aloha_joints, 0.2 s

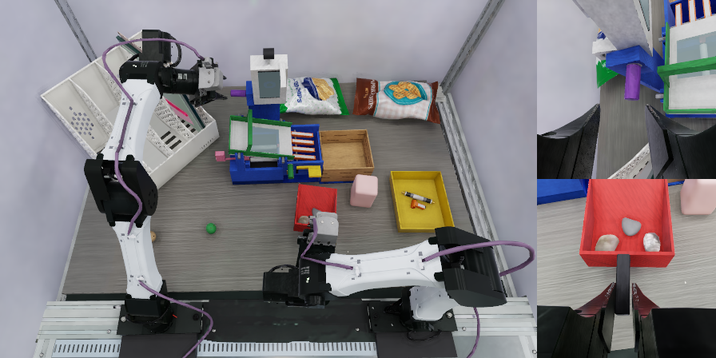R joints 86 90 57 -62 64 99, 155 -68 133, 89 -10 -45, -14 -99 -5, 14. L joints -5 123 126 -54 57 81, 514 147 271, 28 -86 -42, -86 -3 -51, 44. Camera -140 21 964, 49 2 -87, -1 -100 -2
[-0.083, 2.149, 2.196, -0.949, 1.000, 1.413, 0.51, 1.499, 1.574, 0.990, -1.082, 1.117, 1.726, 0.16]

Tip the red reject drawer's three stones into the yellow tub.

[-0.083, 2.149, 2.196, -0.949, 1.000, 1.413, 0.53, 1.492, 1.578, 1.006, -1.142, 1.120, 1.730, 0.00]
